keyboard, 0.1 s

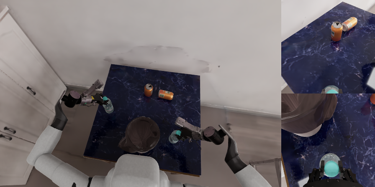R 241 1013 255, -48 84 27, 47 -1 88, 31. L -232 1014 486, 56 74 37, 55 0 -83, 31. Camera 1220, 1 89 46, 100 -1 0

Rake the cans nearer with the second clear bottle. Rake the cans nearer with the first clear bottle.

R> r2 w1 x31 L> x31
